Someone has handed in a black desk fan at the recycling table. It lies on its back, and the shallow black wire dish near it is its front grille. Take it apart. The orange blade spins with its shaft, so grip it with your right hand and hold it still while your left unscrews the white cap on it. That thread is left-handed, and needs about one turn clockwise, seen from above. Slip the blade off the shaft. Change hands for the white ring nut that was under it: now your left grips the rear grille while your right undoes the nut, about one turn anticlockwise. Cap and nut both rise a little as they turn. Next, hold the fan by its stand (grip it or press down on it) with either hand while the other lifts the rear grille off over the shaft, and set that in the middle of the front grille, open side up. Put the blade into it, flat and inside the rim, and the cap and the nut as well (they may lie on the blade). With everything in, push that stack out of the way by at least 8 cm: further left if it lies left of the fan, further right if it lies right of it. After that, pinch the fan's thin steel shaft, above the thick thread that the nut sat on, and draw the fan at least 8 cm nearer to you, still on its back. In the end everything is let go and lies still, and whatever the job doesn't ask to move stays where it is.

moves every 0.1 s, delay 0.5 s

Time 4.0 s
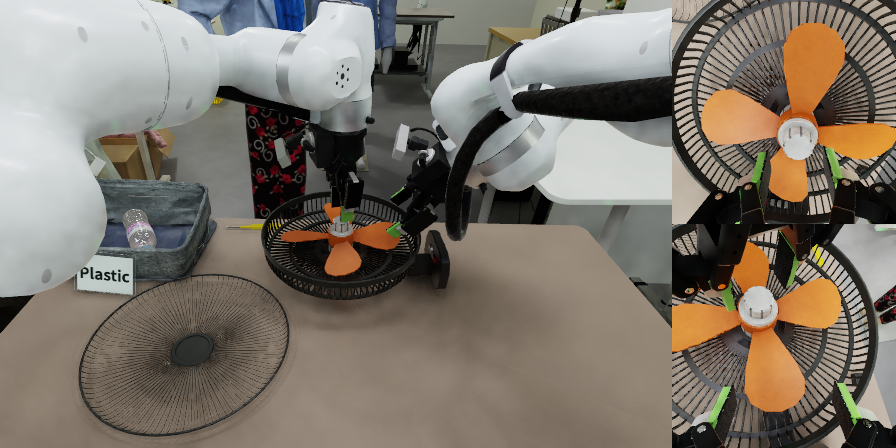C534 R531607416439576525518483597088e590510294 L509602414500600500469500595052e440532314

R496511500 L500504500500495500500
R493520500 L500508501500490500500
R493520502 L501508501500492500500
R495515503 L501506501500494500500
R495509502501501501500 L500505502500494500500
R496512501 L500505502500495500500
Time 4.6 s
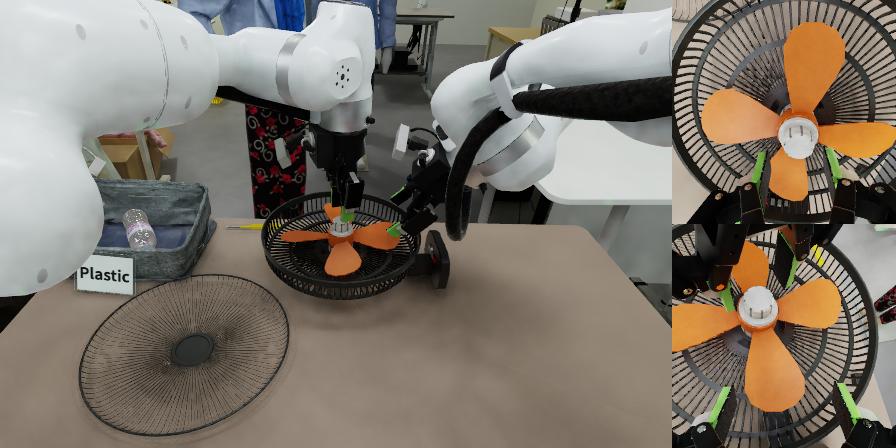C534 R531607416439576524518483597088e589510294 L509602414500600500466500594052e440532314

R496512501 L501505501500496500500
R497508502 L501503501500496500500
R498505503 L501502501
R498504502 L501505501500495500500
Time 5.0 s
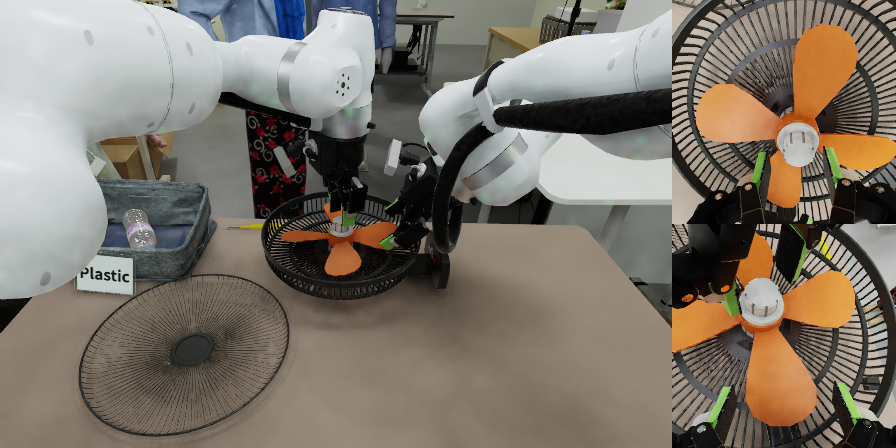C534 R529614416440576525518483597088e586512296 L509605414500600500457500590052e440532314

R499502502 L501507501500492500500
R499500502 L501509502500492500500
L501505502500495500500e508503497
R499501501500500500460 L501502501500498500460e508502496
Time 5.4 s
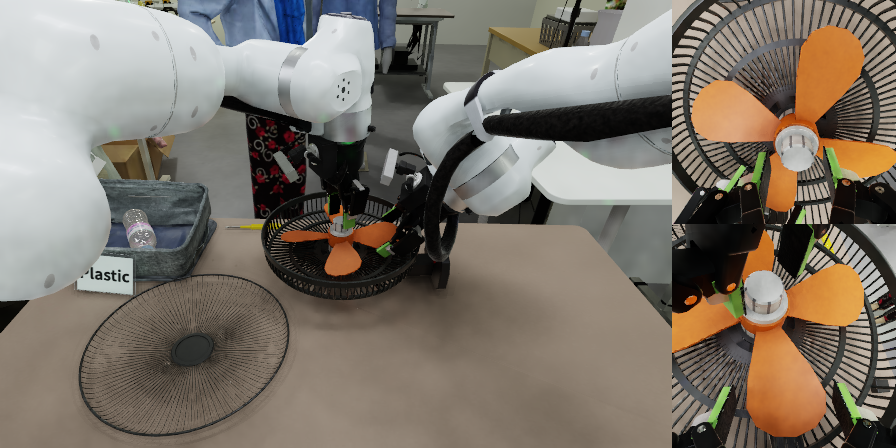C534 R527618416440576525519483597088e585513297 L509606414500600500451500587052e441533314

R500501501500500500460 L502500500500500500460
R500501501500500500460 L500500500500500500460
R500500501500500500460 L499501502500500500460
R500500500500500500460 L501501500500500500468
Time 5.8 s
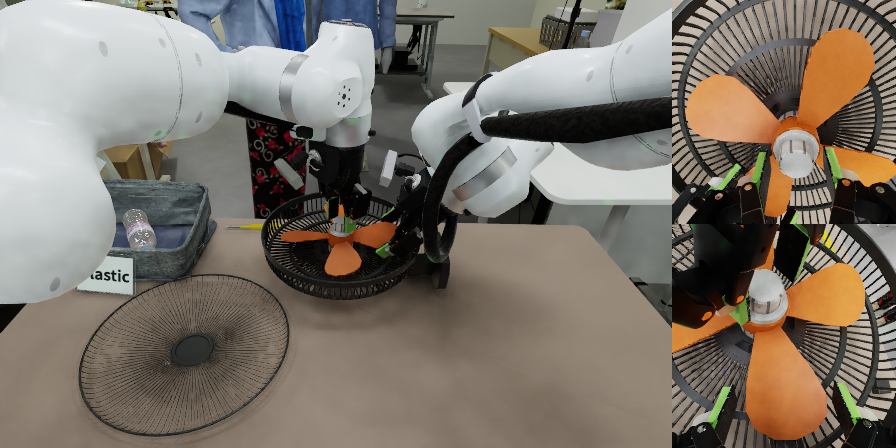C534 R527618416440576526519483597088e585513298 L509609415500600500443500582052e441533314

R500500500500500500460 L500500500500500500468
R500500500500500500460 L500500500500523500468
L500500500500545500490
L500500500499551499490
